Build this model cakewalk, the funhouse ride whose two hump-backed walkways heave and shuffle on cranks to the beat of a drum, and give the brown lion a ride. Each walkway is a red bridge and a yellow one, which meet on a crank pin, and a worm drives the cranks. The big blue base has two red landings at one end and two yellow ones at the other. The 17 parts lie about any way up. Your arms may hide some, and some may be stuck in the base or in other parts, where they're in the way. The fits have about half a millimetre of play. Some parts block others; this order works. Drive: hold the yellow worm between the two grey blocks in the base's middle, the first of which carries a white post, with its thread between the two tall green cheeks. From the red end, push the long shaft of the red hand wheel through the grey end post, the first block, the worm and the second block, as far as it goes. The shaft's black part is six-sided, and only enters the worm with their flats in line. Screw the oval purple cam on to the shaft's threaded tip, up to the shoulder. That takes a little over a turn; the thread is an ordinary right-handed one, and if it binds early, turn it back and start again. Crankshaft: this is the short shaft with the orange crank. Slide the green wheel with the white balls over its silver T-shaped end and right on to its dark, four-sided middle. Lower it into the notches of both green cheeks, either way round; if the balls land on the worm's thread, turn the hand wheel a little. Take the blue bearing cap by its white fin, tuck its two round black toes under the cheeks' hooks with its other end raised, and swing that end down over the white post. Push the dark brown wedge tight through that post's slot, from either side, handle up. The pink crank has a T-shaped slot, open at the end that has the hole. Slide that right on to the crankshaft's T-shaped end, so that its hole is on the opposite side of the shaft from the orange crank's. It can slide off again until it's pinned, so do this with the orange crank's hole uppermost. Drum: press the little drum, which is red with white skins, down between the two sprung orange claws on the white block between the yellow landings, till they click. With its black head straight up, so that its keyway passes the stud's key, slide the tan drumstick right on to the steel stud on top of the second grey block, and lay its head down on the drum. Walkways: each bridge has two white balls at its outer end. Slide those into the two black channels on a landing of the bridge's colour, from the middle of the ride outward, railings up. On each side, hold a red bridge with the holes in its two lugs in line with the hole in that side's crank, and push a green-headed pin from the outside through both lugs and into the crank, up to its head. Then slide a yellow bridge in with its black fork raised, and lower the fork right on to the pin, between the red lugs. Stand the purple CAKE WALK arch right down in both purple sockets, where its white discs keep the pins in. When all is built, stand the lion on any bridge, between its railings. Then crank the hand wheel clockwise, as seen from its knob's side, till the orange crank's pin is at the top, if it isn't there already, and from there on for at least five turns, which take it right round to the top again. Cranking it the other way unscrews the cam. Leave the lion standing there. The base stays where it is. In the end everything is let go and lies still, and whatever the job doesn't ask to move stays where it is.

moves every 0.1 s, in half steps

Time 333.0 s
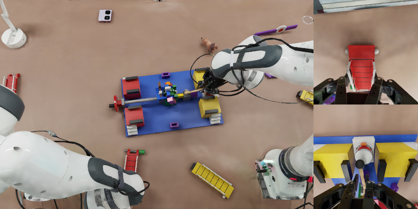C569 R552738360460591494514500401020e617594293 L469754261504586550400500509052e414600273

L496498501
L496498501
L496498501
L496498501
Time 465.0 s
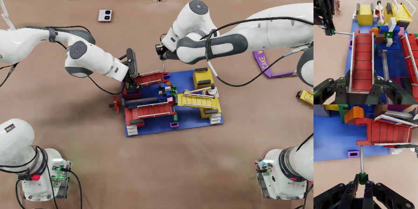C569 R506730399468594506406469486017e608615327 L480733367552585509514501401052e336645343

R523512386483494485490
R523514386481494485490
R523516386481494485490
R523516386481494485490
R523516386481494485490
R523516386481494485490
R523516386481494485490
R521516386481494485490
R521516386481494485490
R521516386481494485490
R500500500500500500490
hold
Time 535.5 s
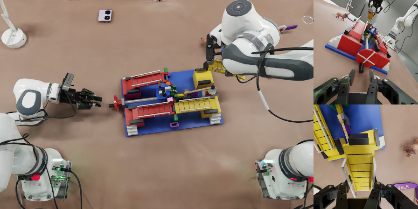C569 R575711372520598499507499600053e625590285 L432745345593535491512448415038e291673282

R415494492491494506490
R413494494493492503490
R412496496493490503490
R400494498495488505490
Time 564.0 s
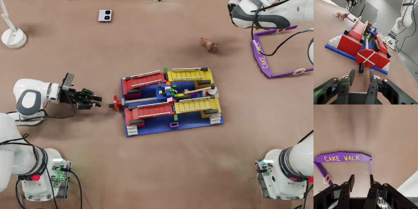C569 R628725444556583508487499599040e624617335 L432745345593535491512448415038e291673281

R541558557500498490500
R539562554500498492500
R534560549500496492500
R531558545500496492500
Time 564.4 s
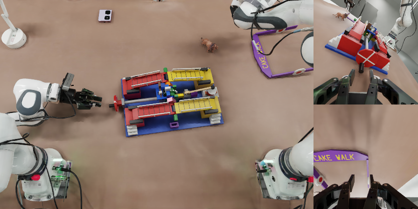C569 R634732449558581508487500599040e625623340 L432745345593535491512448415038e291673281

R530554539500496492500
R523544534500496492500
R518540529501496494500
R515536526501496494500
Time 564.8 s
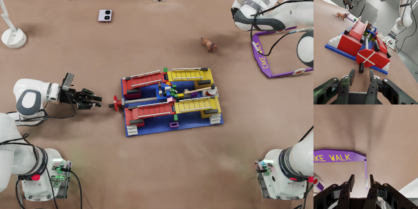C569 R637737452559581508487500599040e625626343 L432745345593535491512448415038e291673281

R515534524
R516534521
R514530522
R514530522
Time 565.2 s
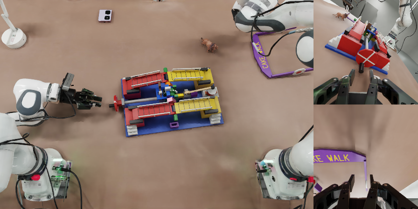C569 R639739452559580508486500599040e626628343 L432745345593535491512448415038e291673281

R514532522
R512532520
R510528521
R508524519
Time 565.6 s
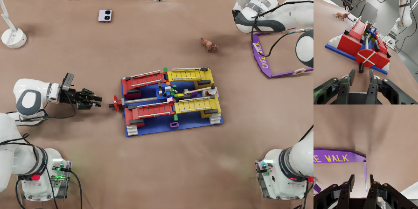C569 R640740452559580508486500599040e626628344 L432745345593535491512448415038e291673281

R506520519
R504518520
R503520518
R505520517
R505520517
R505520517
R505520517
R505520517
R505520517
R503520516
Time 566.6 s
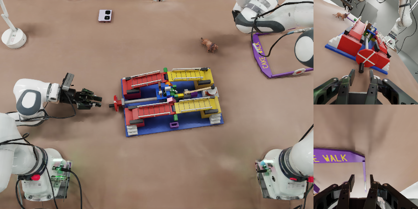C569 R641741453560580509485500599040e626630345 L432745345593535491512448415038e291673281

R500514512
R500506508
R499498504
R498494502
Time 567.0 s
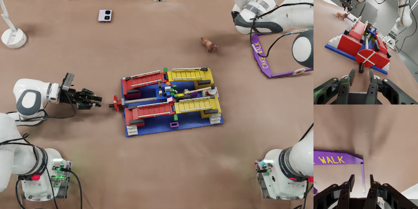C569 R641743455560579509485500599040e626632346 L432745345593535491512448415038e291673281

R498494500
R498496500
R500496498
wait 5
R510510498
R520524496
R528536497
R532544496
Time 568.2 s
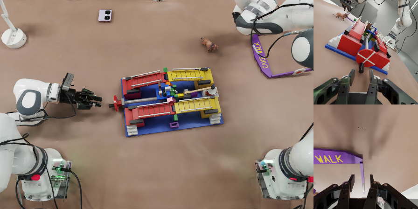C569 R643745455561579509485500599040e626633346 L432745345593535491512448415038e291673281

R529544494
R528540495500504502500
R524534496
R520528498
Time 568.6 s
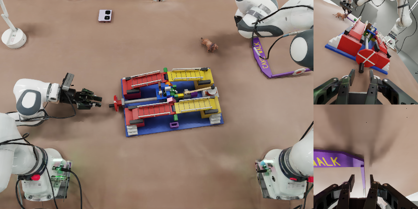C569 R648751454561579508485501599040e627635348 L432745345593535491512448415038e291673281

R513522502
R511518504
R511518504
R509516504
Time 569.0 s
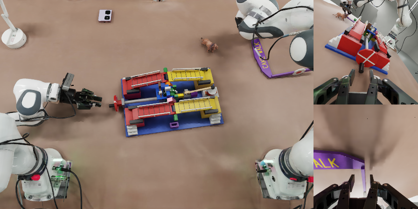C569 R649753454561579508485501599040e628637349 L432745345593535491512448415038e291673281

R509516504
R509516506
R509514506
R509514506
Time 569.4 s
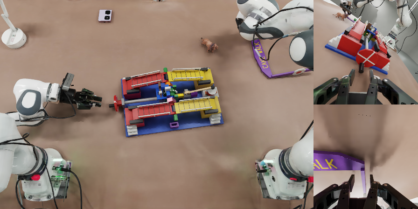C569 R651755454561579508485501599040e628637349 L432745345593535491512448415038e291673281

R505510505
R503508506
R501506504
R501504504
R501504504
R501504504
R503504504
R503506504
R502506502
R502506502
R503506504
R501506504
R501504504
R503506504
R502506502
R502508502
R500508502
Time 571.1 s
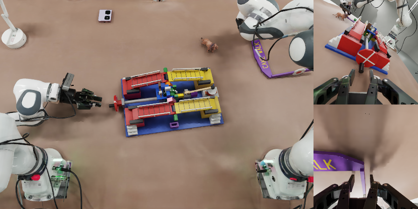C569 R651756455561579508485501599040e628638349 L432745345593535491512448415038e291673281

R500508502502502502460
R503506504502502502460
R503506504502502502460
R501506504502500502474
